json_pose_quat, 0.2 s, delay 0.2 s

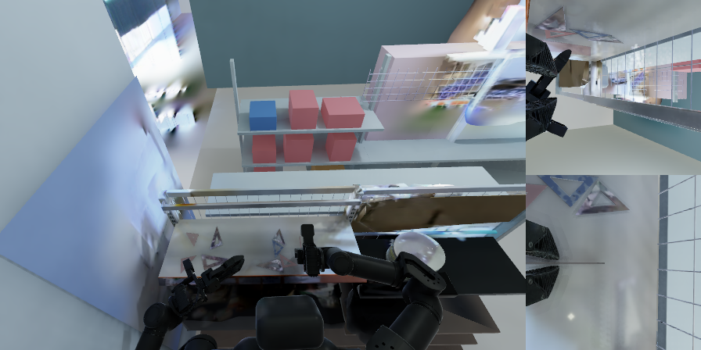R 448 -114 26, 57 0 -82, 1 -100 0, 9. L 366 141 124, 57 -82 0, 0 0 100, 26. Camera -51 34 1037, 70 2 -72, 0 -100 -3
{"right": {"position": [0.448, -0.114, 0.026], "rotation": [0.001, -0.955, -0.006, -0.298], "gripper": 0.009}, "left": {"position": [0.366, 0.141, 0.124], "rotation": [0.675, 0.674, 0.214, 0.210], "gripper": 0.026}}

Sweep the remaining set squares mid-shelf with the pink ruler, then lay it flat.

{"right": {"position": [0.448, -0.101, 0.025], "rotation": [0.007, -0.954, -0.027, -0.298], "gripper": 0.000}}
